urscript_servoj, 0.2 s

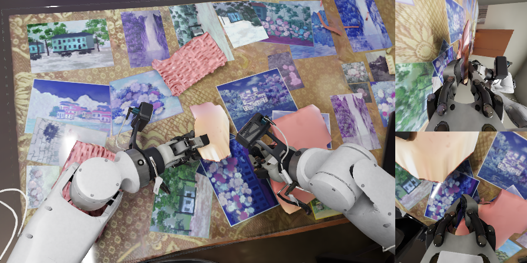R joints -70 -50 47 -117 -56 5 66, 350 -91 55, 35 36 -87, 71 -71 0, 0. L joints 81 -60 -58 -93 -17 -2 -33, 375 29 91, 42 -86 -28, 12 -25 96, 10. Camera 155 185 853, 30 -18 -94, -4 -98 18
servoj([-1.2303, -0.8810, 0.8201, -2.0344, -0.9704, 0.0876, 1.1448]) # right
rq_move(255) # right
servoj([1.4221, -1.0554, -1.0052, -1.6277, -0.2930, -0.0291, -0.5825]) # left
rq_move(235) # left

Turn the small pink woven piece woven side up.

servoj([-1.2500, -0.8412, 0.8422, -2.0753, -0.9502, 0.0898, 1.1526]) # right
servoj([1.4263, -1.0539, -1.0073, -1.6312, -0.2971, -0.0303, -0.5823]) # left
rq_move(255) # left
